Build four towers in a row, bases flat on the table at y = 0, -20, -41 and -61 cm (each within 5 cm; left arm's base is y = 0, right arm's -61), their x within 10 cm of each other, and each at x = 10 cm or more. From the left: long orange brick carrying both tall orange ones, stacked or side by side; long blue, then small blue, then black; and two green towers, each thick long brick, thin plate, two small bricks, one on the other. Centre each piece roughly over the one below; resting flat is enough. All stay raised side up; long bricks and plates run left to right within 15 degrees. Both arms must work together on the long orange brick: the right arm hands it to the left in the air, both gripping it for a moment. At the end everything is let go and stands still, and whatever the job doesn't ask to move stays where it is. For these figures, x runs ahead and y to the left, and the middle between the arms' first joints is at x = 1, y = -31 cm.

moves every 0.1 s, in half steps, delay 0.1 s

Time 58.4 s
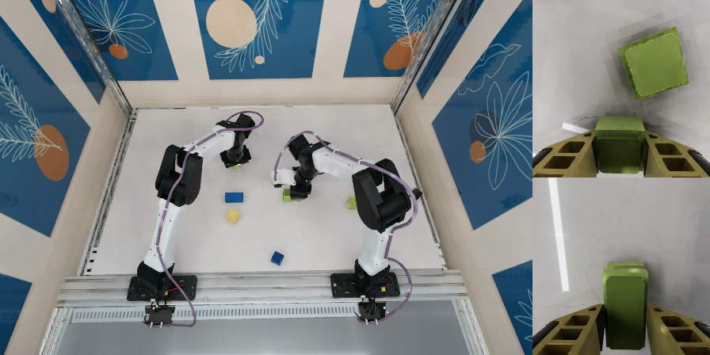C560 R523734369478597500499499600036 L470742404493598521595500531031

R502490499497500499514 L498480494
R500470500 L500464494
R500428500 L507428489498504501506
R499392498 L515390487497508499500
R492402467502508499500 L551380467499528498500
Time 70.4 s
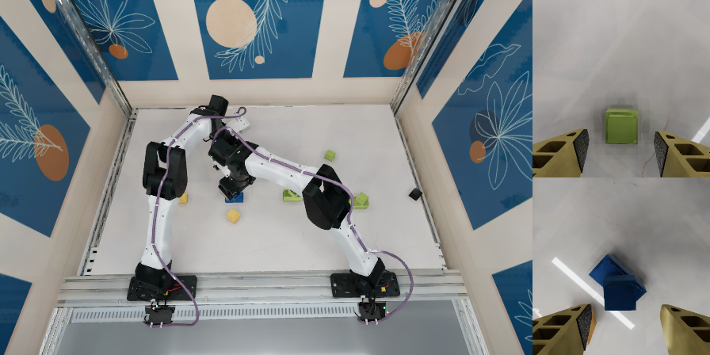C560 R475723369482597517573502568054 L471732419534590526561500421054

R669470585503574501500
R669484590503578503500
R660478588506578506500
R650466589511576509500
R646460592516576510500
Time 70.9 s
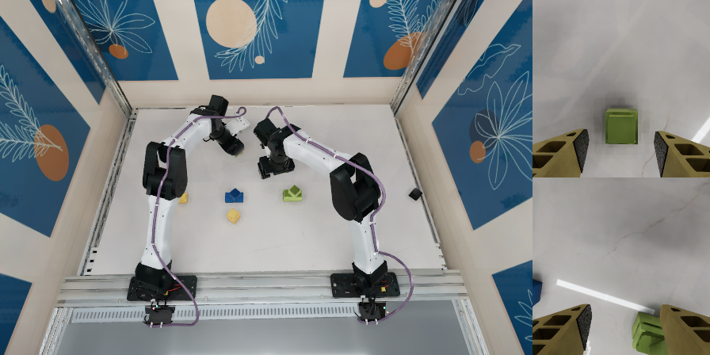C560 R509725385492598517596503528054 L471732419534590526561500421054

R650464591517576507500
R653468588516576505500
R655470588516576505500
R650478585513574500500
R646486584508572498500
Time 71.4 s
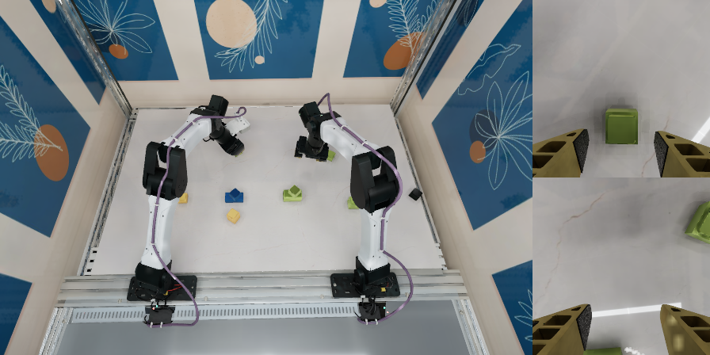C560 R541725402497598522598507479054 L471732419534590526561500421054

R613512572501558491500
R588542546491548486500
R550546514487530485500
R522534497489518487500
R513504494495510489500
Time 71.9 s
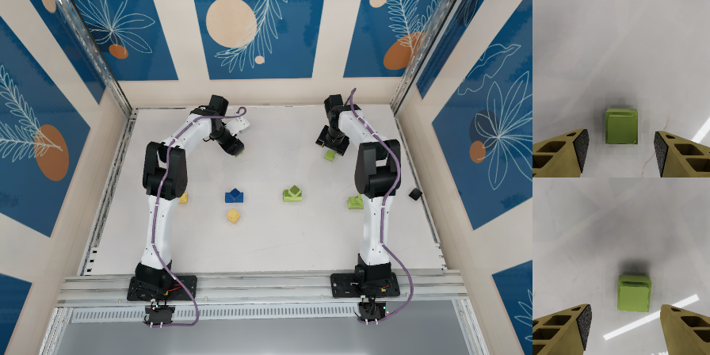C560 R560733414506598520586505450054 L471732419534590526561500421054

R510486499501508489500
R508484500501506491500
R508484500501504491500
R508484498500504492500
R508484498500504492500
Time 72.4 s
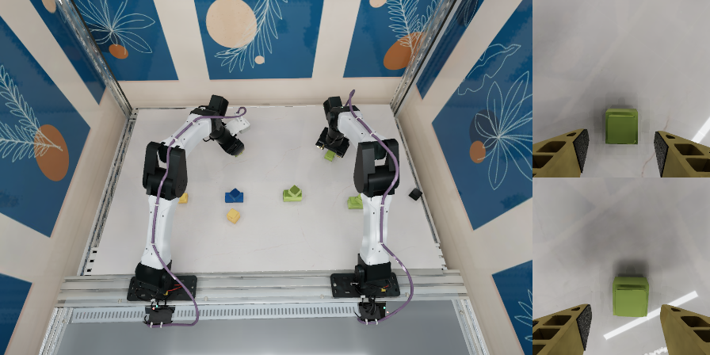C560 R561734414507598519585504448054 L471732419534590526561500421054

R506484498500504492500
R504490499500502494500
R499496496
R499500496
hold
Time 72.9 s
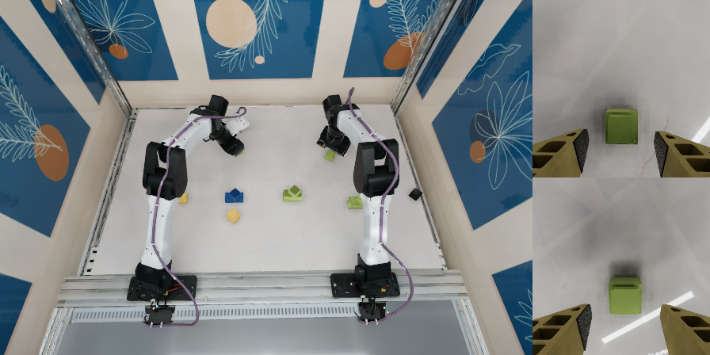C560 R562732414511598519585501447054 L471732419534590526561500421054

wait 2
R497518505 L502520506
R495536510 L503540510
R497552503502500499500 L501554504
R498562494 L499560498
R498550494 L500540500
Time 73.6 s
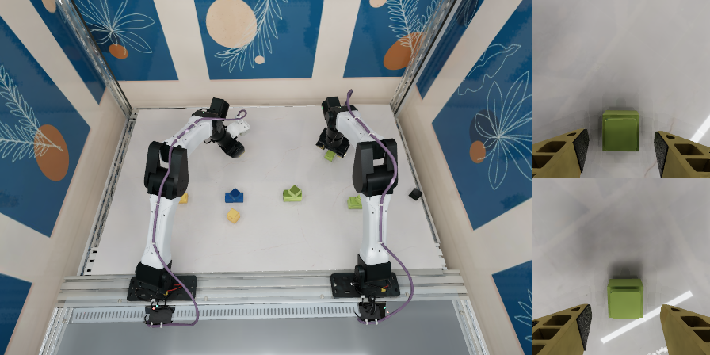C560 R562736413512598517585499447054 L470737418534591524561498421054

R497528503 L503518510507500496500
R497508516509500501500 L506498519509500495500
R495508512509500501500 L505498515507500496500
R498508507507500502500 L503500510505500496500
R497508505 L503500510505500496500
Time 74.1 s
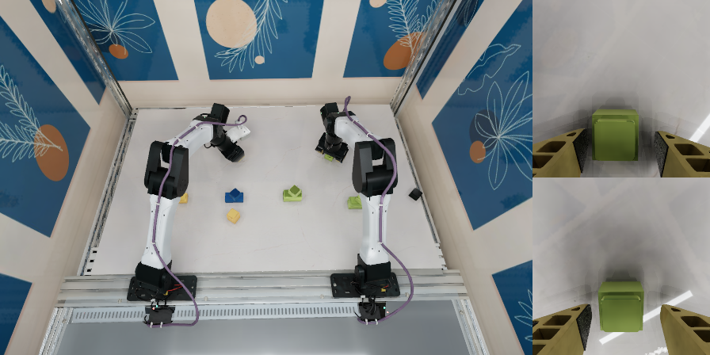C560 R562740412512598517585499447054 L470741418534591524561498421054

R498502507 L502500508
R499494509 L501500504
R497494505503500501473
R498496501500500500473
R499498498500500500485 L501500497499500498473
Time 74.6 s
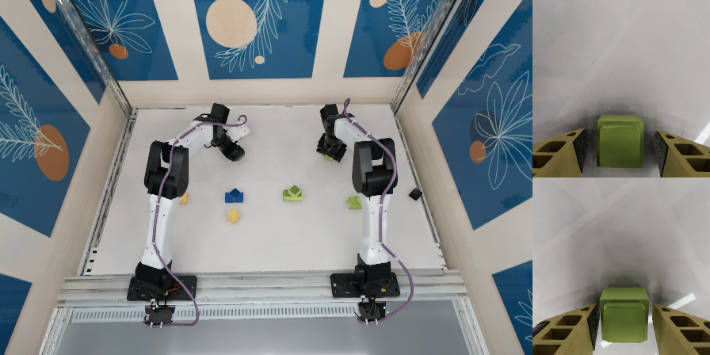C560 R561741413512597519585500447036 L471741419535590526561500421054

L501500497500500500472
R499492498 L502500499500500500485
R499484498 L499500498500500500495
R499460498500500500506 L499486498500500500495
R499434498 L499472498500500500495
R499420498 L501432497498500501505
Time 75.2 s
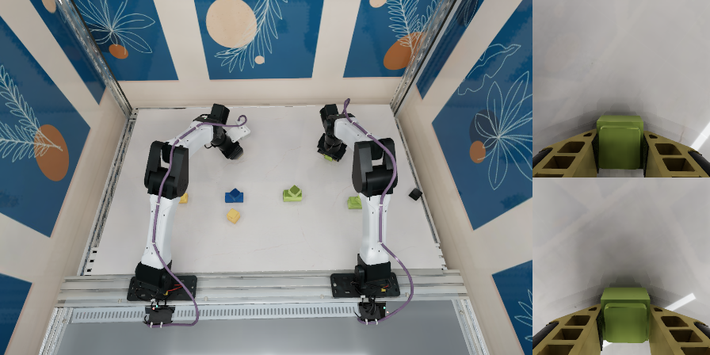C560 R561741413512597519585500447031 L471741419535590526561500421031

R501414497503504501500 L503392495
R507424477501512502500 L521372481500508500500
R514436458499522503500 L538376461503514501500
R527442426497538503500 L572394415499526503500
R539448398495552504500 L601396389499538504500
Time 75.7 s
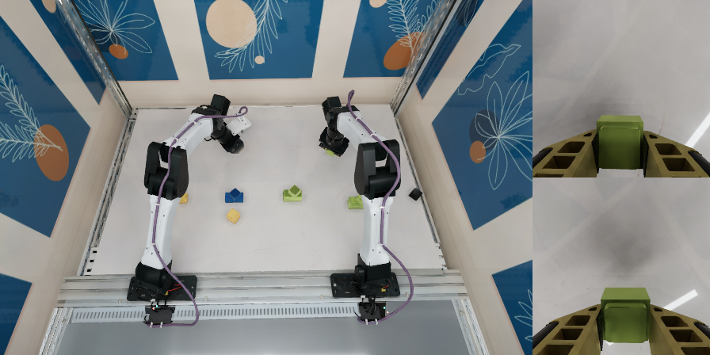C560 R562732412512597520582502443031 L472732419535590525561499420031

R552448377492566502500 L619396372503546503500
R556444371494574502500 L619404364503548503500
R562444371496580501500 L610414363501548502500
R565448366496582499500 L605420367501546502500
R564452365495582497500 L602422370502546499500
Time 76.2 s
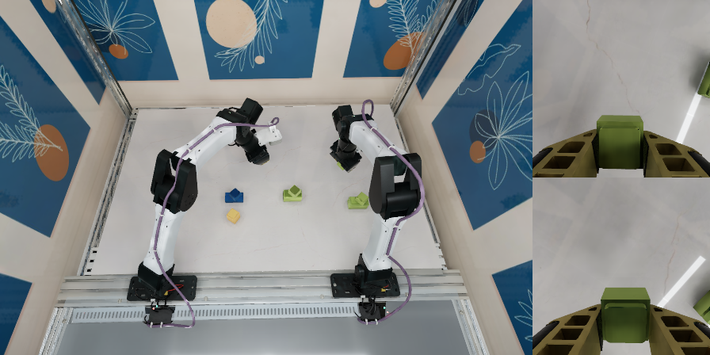C560 R568722389515598513553503415031 L500718395540591513535498406031

R562456363495582497500 L605416373506546498500
R556470378494574495500 L594430391508542493500
R549484390492564494500 L582448407510536491500
R537508417492548494500 L546492439506524494500
R528524437490534495500 L525524465506516494500
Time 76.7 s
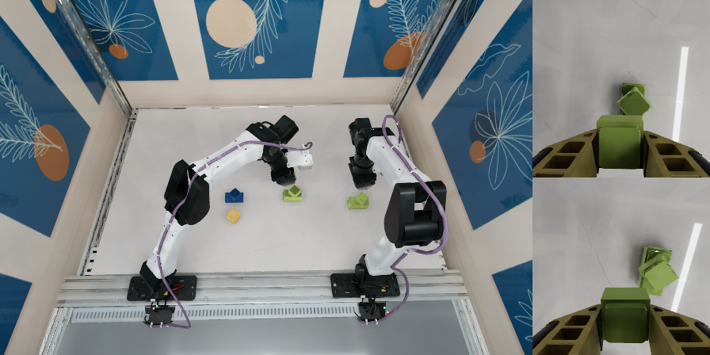C560 R577717369519598507512504401031 L521716371541591500508496400031

R520522458492522496500 L507522489508508493500
R516512478497514497500 L506502506512506490500
R514500491501508497500 L512470513515506487500
R513496494 L513456515515506487500
R512494492 L509456508512504490500
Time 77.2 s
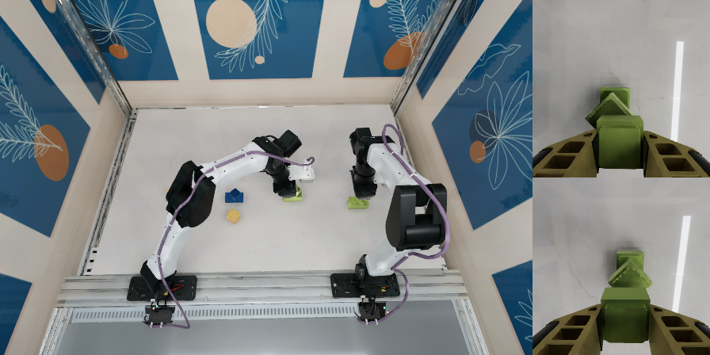C560 R579721363520598501502500400031 L522726367540592497505494400031

R512492492 L506456505510504493500
R512492492 L503458503510504493500
R512492492 L503458503510504493500
R510492491 L501460504508504493500
R506496492 L503470503507504496500
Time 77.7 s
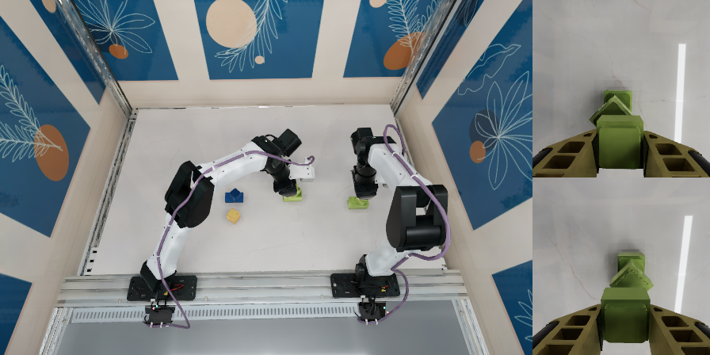C560 R580720363521598502501502400031 L522723368542591499504497400031

R503500491 L501486502
R503500491
R501500491
R500500492
R500500494
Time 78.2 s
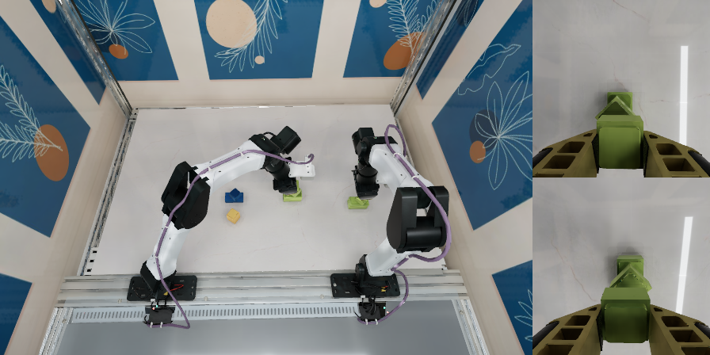C560 R580720363521598502500502400031 L523720368544590500502499400031

R499500496
hold
hold
hold
hold
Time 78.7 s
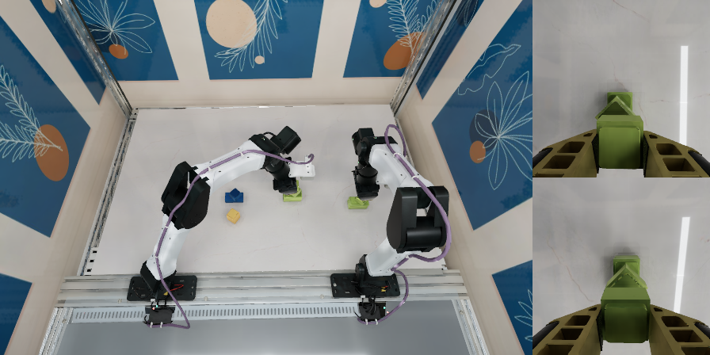C560 R580720362521598500500500400031 L523720368544590501502499400031

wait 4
L499504498
R502510499499498498500 L503510501
R504520499501498496500 L506514505498502501500
R506528498 L507524508498504501500
R506530505 L507534508498506501500
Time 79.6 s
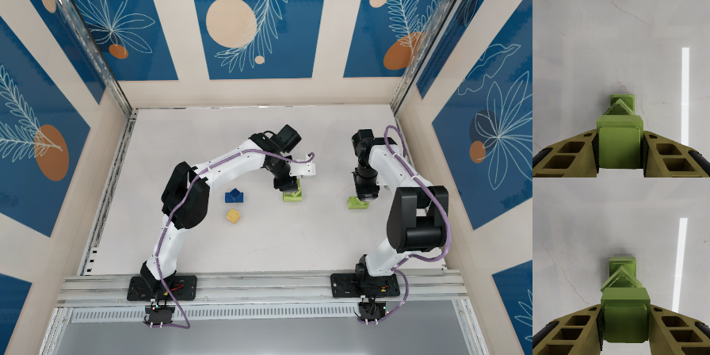C560 R581722360522597498500498400031 L524719369545589502502501400031

R503522516508498498500 L506548505494506502500
R502518518508498498500 L503554503494504502500
R502512518508498498500 L505548503494504502500
R501510516506498498500 L505540503
R500510515 L503538503
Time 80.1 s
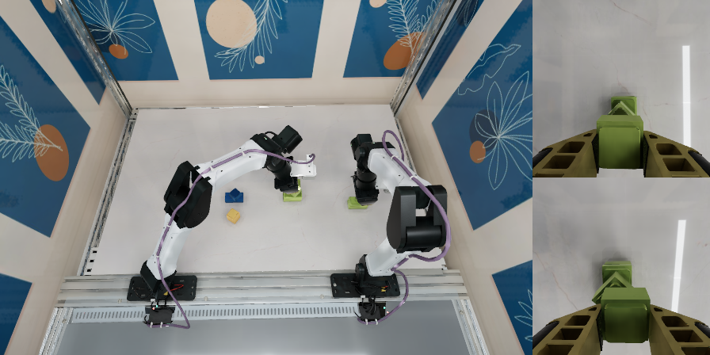C560 R581724360523597499500498400031 L524721369544590501500501400031

R500508515 L503536503
R500508515 L503534503
R500508513 L503534503
R499508511 L503534503
R500508506 L503532501
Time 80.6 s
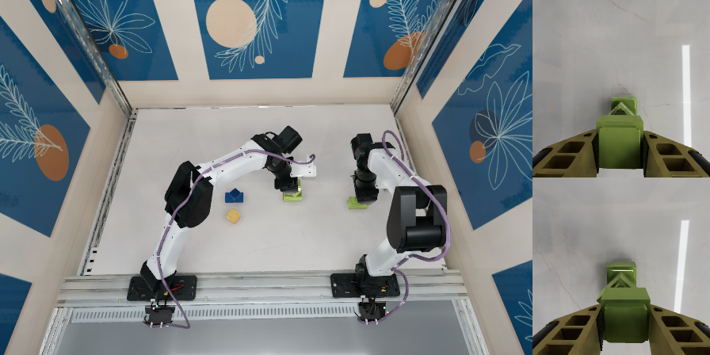C560 R581724361524597500500500400031 L524722370545590500499501400031

R499506504 L499522498
R499506503 L499512496
R500506500 L497506497
R499504498 L497504497
L497504499
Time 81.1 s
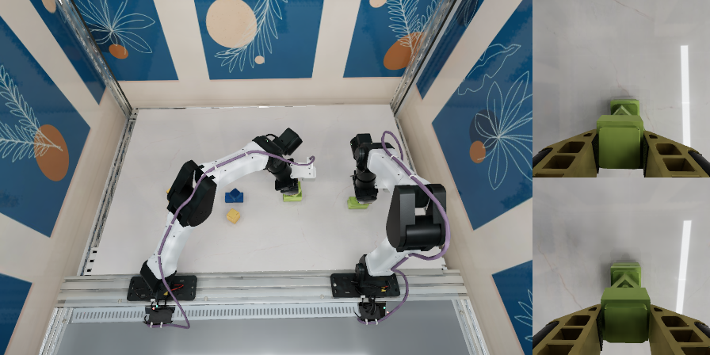C560 R581725362524597501500501400031 L525725370545589499499499400031

hold
hold
hold
R499500498500500500524 L500498500500500500523
R499500498500500500524 L500498500500500500523
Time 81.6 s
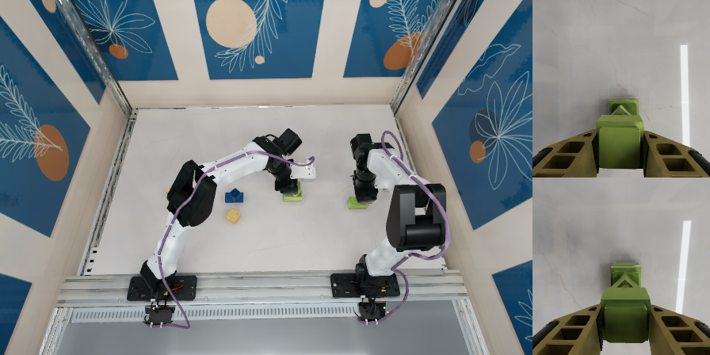C560 R581725362524597501500501400036 L525726370545589499499499400036

R500500500500500500513 L500500500500500500514
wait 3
R500482500 L500480500
R500468500 L500462500
R501428502 L495420497500496500500
R501392502 L491382497499494503500
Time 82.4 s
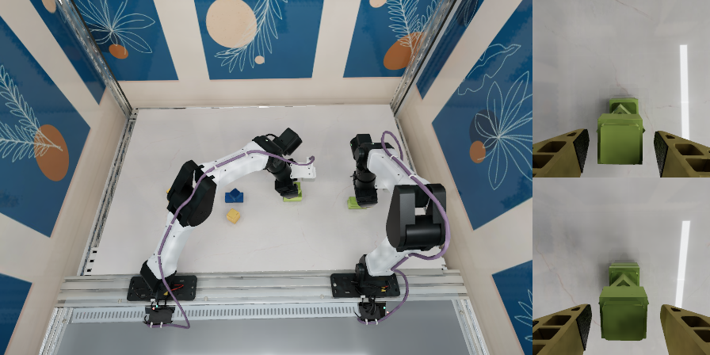C560 R581725361524597501500500400054 L524725370544590498499499400053

R524406503504490499500 L451402478489476512500
R546440492501480497500 L410440459480458523500
R594490487501460489500 L350500430468432539500
R634518500505444484500 L314518422467412548500
R660538517512428477500 L302518424476398550500
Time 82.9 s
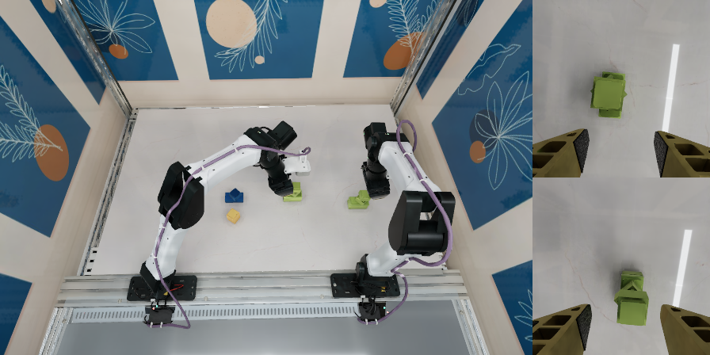C560 R590716363525597504510501401054 L513717364536593495517489402053

R669536544521416473500 L305514433486392550500
R669530564527408466500 L321516443496394547500
R666526574528406464500 L336518451502400546500
R633524578528416468500 L378518471507424536500
R603528575525430471500 L417518488510444526500
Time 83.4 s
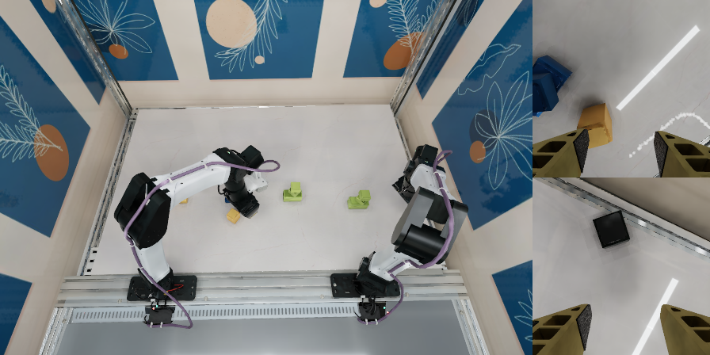C560 R622728361533593517548498413054 L479725348509599493571489431053

R558514566521448481500 L455510504514466517500
R532498557521466487500 L474504510514480510500
R517486549520478492500 L483490514514488506500
R514484538520488496500 L485486513514492506500
R509490529516492499500 L484484509513494507500
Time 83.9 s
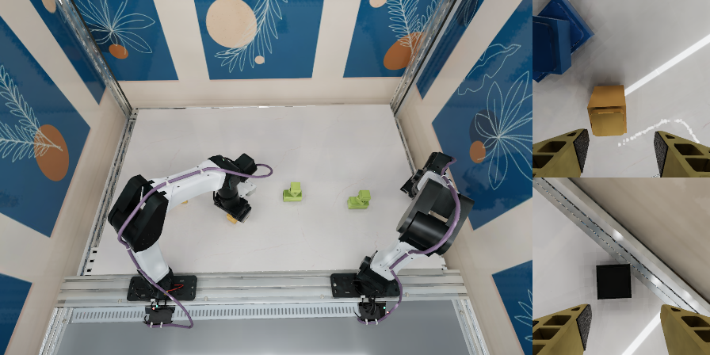C560 R632733366536589527568495426054 L473729346503600494582494443053

R508490525515496500500 L482484508511494507500
R507492523513496500500 L481484506511494507500
R507492521513498502500 L481484506511494507500
R505492517511498503500 L485484505510496505500
R504494513509498501500 L489486504508498504500
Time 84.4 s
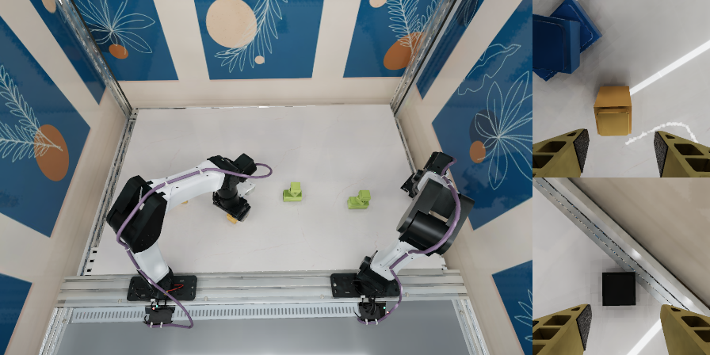C560 R632732368536588532569497428054 L472729347502600498583497444053

R503496510 L492494500
R502498506 L495500497
L496502495
L498502494
L500502494
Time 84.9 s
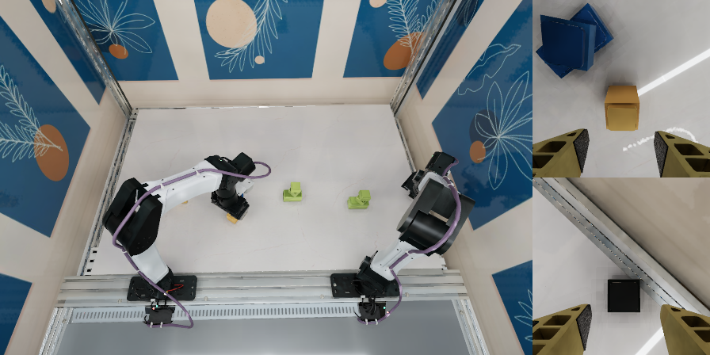C560 R633732370535587535570500429054 L471727348501600501584500445053

L498502494
L499502496
L499502496
hold
R504508507 L503512501
R511516513 L506522505
R514528519 L508540506498498501500
R519530526 L512556511
R515522521505500496500 L509562508
R508516512507500496500 L506560506
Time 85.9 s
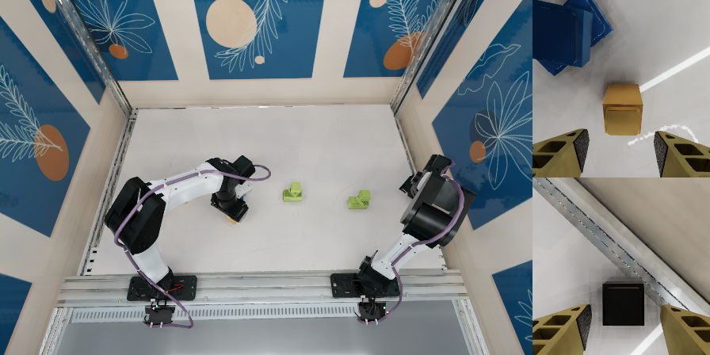C560 R633739370533589532570500429054 L470731347499600499584500446053

R505502509506500494500 L509540508503498495500
L513526515505498494500
L518516517505500494500
L515514514
L512514511
